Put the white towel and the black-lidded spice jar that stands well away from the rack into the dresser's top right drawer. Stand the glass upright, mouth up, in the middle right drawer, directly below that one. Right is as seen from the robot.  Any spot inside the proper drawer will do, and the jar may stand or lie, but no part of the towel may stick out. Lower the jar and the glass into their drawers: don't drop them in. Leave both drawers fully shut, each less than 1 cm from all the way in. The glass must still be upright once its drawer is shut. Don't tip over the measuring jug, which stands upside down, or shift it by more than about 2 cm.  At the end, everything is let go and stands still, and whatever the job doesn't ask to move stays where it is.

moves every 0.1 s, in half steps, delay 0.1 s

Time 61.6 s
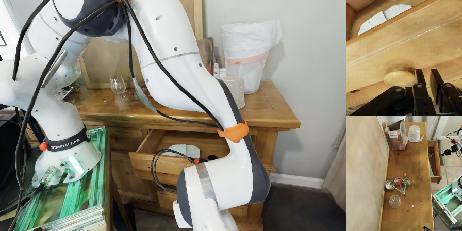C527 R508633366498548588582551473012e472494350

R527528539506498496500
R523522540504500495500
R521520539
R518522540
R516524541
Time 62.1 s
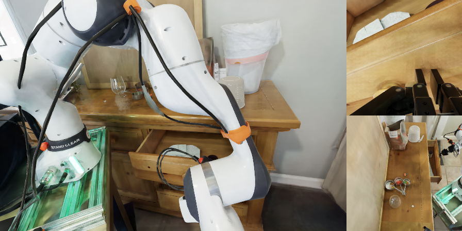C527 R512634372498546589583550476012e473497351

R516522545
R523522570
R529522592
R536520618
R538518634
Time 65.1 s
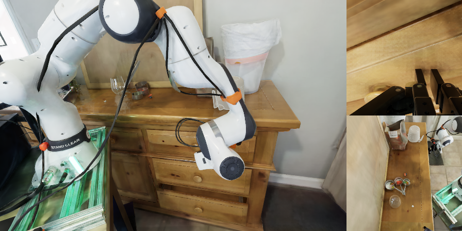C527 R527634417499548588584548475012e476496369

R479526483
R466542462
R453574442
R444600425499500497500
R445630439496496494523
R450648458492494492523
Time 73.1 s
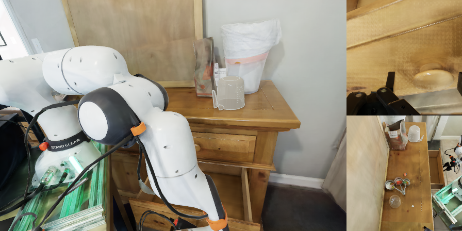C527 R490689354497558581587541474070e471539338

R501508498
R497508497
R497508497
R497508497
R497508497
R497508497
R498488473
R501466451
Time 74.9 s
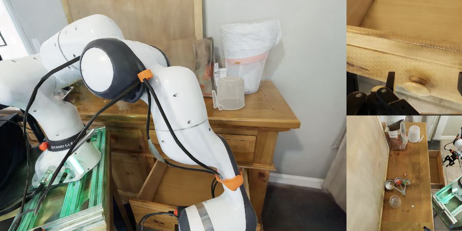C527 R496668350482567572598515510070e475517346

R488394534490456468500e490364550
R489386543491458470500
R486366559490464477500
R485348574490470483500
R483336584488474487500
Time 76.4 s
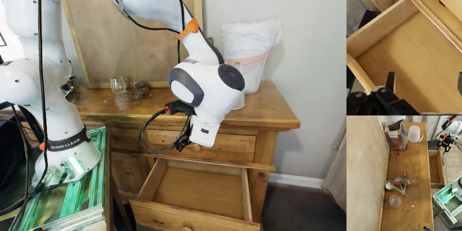C527 R500602383470585543583501556070e445455375

R461348594491482490500
R450358605492482492500
R441368612494484493500
R431384621497488497500
R423396624501492498500
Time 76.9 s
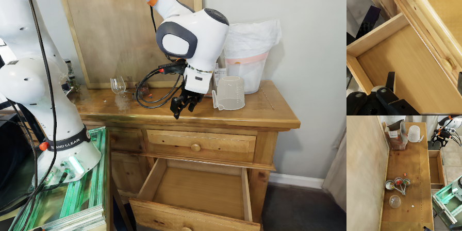C527 R498575403472590532576501565070e421444376

R413414627502494501507
R408428629504496502507
R405438632503496503508
R403444635505498504500
R402446637507498505505
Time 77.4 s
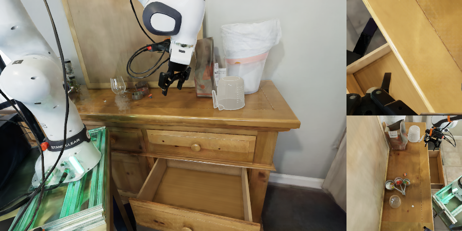C527 R487563428471591530574501567080e408441376

R404448638507498503500
R402450633507498503505
R401452630506500502500
R399458629506500502505
R398462627
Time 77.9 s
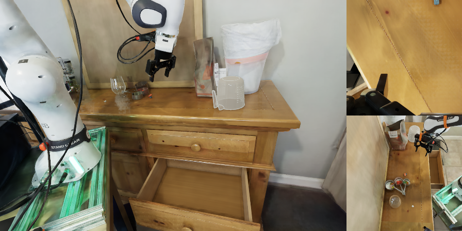C527 R471555453469590530572502569086e402441377

R396470626506500500500
R393476623506500500500
R389484619507500503500
R384490614507500503500
R382496609507500503500
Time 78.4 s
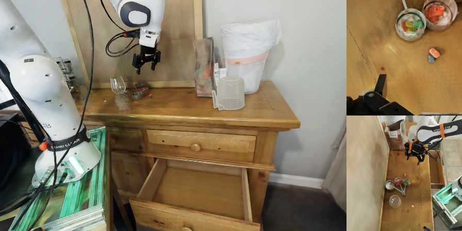C527 R454552474468590530572502570088e398441378

R380502608506500502500
R378506608506500502500
R380508608505500504500
R379508610507500505500
R380508613506500507500
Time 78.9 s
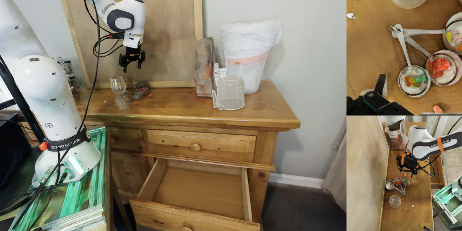C527 R430552495468589531571500571088e397441382

R383510612506500507500
R383510610506500507500
R394508601505502509500
R401508593503502508500
R420508579504500506500
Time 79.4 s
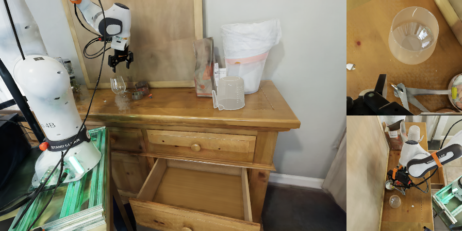C527 R409554513467588533570500571088e401443390

R433508568
R449508550
R460506540
R474504526
R482502517
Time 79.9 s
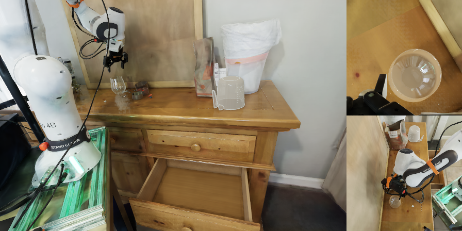C527 R400555522465587534570500571088e404444396

R488502508
R490500504
R490500503
R490500503
R490500503
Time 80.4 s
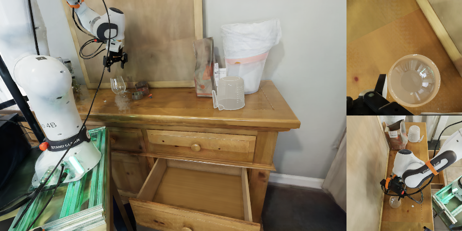C527 R400555523465587534570500571088e405445397

R493502501
R496502500
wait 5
R498516495
R494532493
R492544492
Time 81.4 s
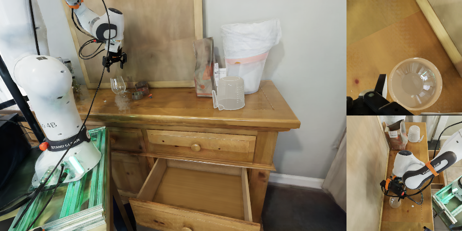C527 R399555523465587534570500571088e405445398

R490550492
R492550492
R496546494
R498544495
R497544497
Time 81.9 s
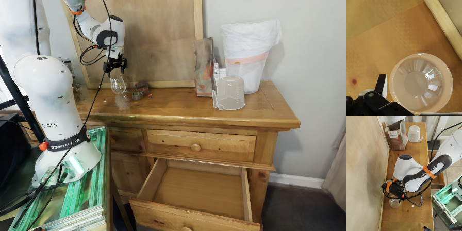C527 R398564522466588534571501570088e408446402

R497540497
R497536497
R497522497
R497512497
R495504496
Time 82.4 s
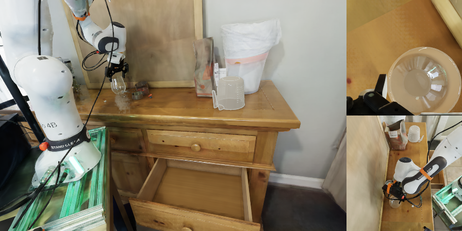C527 R398570523466588534571501570088e411448406

R495500496
R495498496
R498500495
R498500495
R500500494
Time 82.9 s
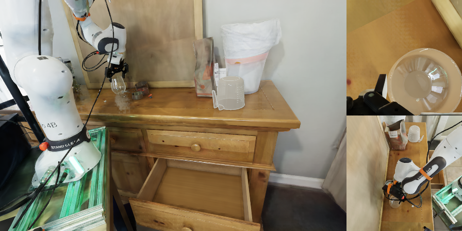C527 R398570523465587534570501571088e411448406

R500500494
R500498496
R502496496
R501496498
R501496498
R501496498500500500460
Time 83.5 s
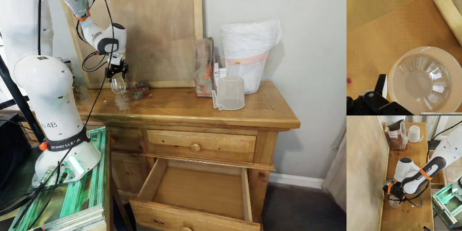C527 R398571522465587534570500571088e411448406

R501496498500500500460
R501496498500500500460
R499498497499500502460
R501468498499500502460
R500436500499500502460
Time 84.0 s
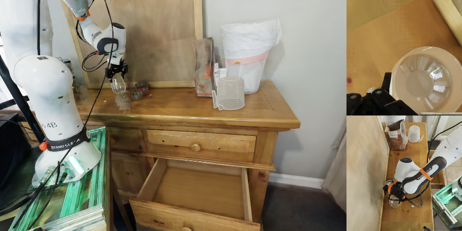C527 R398570522465587535570500571077e409447404

R504390495
R506356490
R539364462
R569386433496504500490
R598432404495506502490
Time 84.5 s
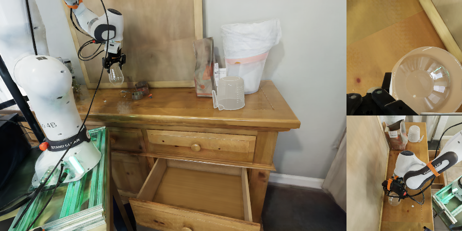C527 R401551520465587536570499572077e402444394

R612468386495506502490
R616492377497504503490
R612500375497504501490
R607500375
R604496378499502502490
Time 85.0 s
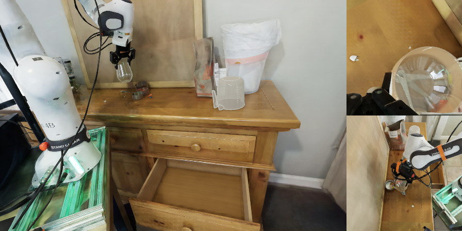C527 R421548502467587536572499569077e395441382

R603492380
R603490382498502504490
R603492380
R604496378497502501490
R600500372
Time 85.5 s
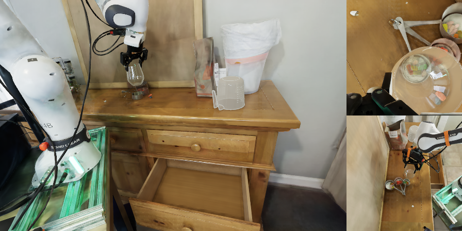C527 R443548479467587538575499566077e391441374

R595504368
R587506363495502502490
R582508359495506502490
R575510355495508502490
R567512352495508502490
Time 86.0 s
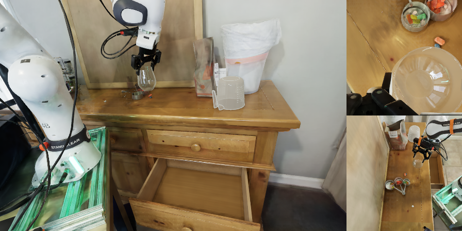C527 R459550458469587539577499563077e390442371

R561514348497508503490
R555516345497508503490
R553516345497510503490
R551518344497510503490
R551518346497510503490
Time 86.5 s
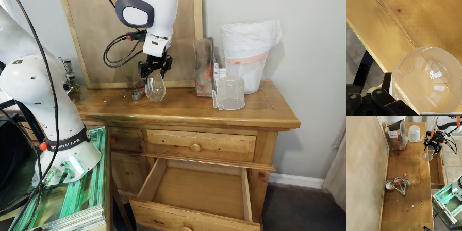C527 R472554431472587542582498557077e389442369

R551518346497508503490
R552528346496508505490
R555540350496510505490
R560564360495512507490
R565586369495514507490
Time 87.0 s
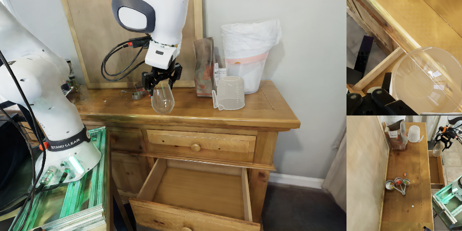C527 R480558405478586545587496550077e392442369

R568614392493520506490
R568638409492524508490
R560656438492526508490
R557666456495526507490
R552672467495526507490
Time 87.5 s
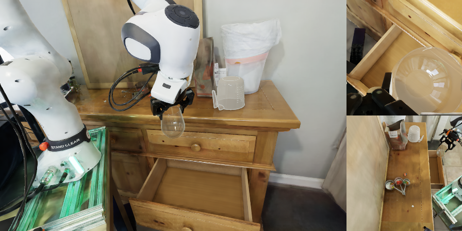C527 R489580389485586548594497534077e413443371

R551674471495526507490
R549676475495526507490
R550676479496524505490
R549680481496524505490
R547682480496524505490e671620521
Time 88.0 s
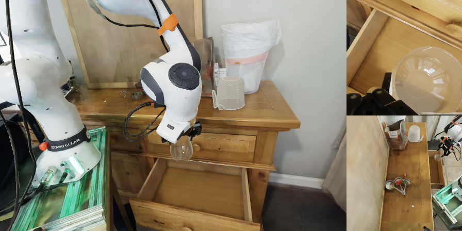C527 R494605387493587550599499517077e437451375

R542684483497518503490e663632515
R537688485497512503490
R529690488497504503490
R525692493
R521694496
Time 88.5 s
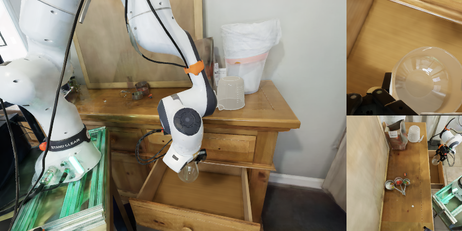C527 R499636387497587549600500506077e463473378

R519694497
R516686498
R514680497
R512660496
R510644496
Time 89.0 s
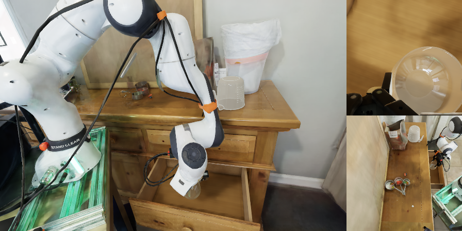C527 R500664388496587549600501506077e476496377

R509620495
R509602495
R507584494
R505572493
R500564494
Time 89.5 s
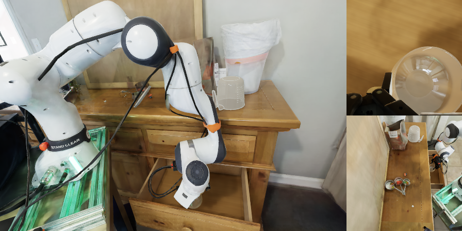C527 R501678388496587549600501506077e480510377

R499562493
R496560494
R494558493
R492550492
R492540492
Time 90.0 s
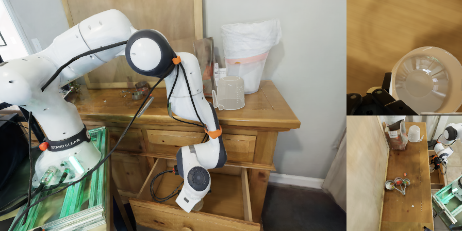C527 R502684389496587549600501506077e481516377

R492532492
R492528492
R492526492
R490526492
R490524494
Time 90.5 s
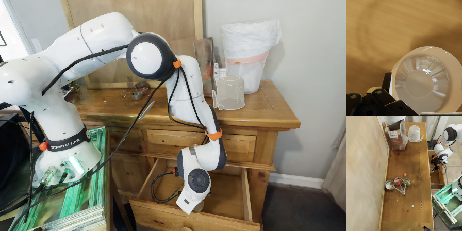C527 R502686388497587549600500506077e481518376

R493518495
R496510498
R499506497
R498506499
R498506499
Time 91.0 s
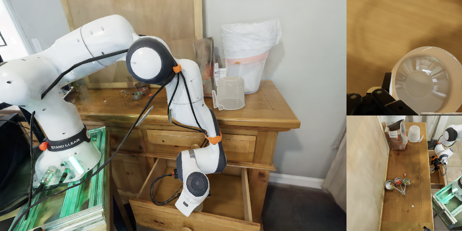C527 R501687388497587549600500506077e481520375

R498506499
R498506499
R498506499
R498506499
R499506497
R498506499
R498506499
R499506497500500500514
R499506497500500500511
R499506497500500500511
R498504499500500500511
R498480499
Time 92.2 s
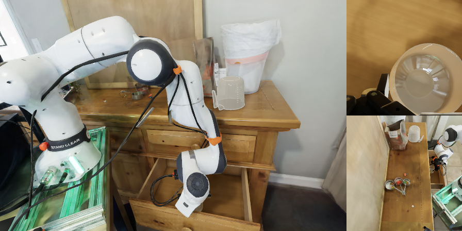C527 R501689387497587549600500506088e481521375

R500456500
R501434498
R498418495
R486394475
R477376456
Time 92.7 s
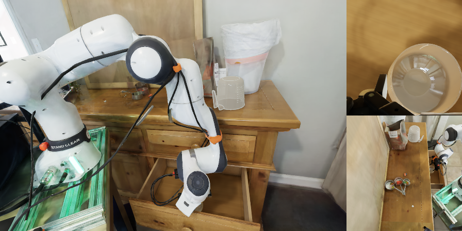C527 R502685387498587548600499506088e480516374

R468356435
R461342426
R457352426510506506500
R454364433520510510500
R455396447529520518488
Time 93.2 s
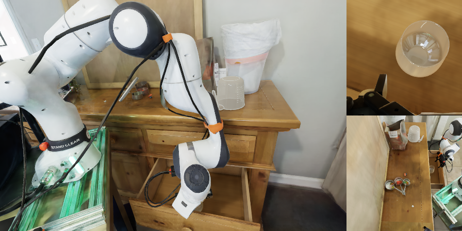C527 R500667371497588547600500506088e478502368

R457422457535528525488
R462446461538532529481
R466462462540534529491
R476472460540534529484
R481480457539534531492
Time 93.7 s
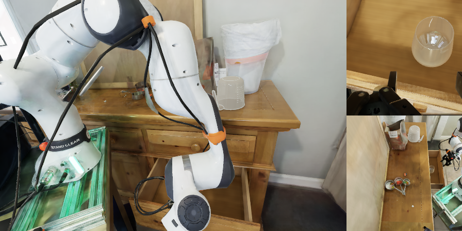C527 R493660360496577564599513491067e475500356

R483486456539532531485
R484488459537530530492
R489488463536528528488
R490488468532524526495
R494486474529520525492
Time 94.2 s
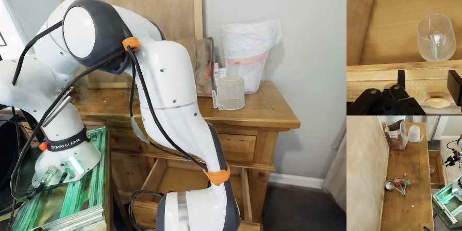C527 R490660351499562579593530478046e473508343

R496484479526516521500
R497482486520512519495
R497480490517510516500
R499476497514506512500
R499474502511504511500
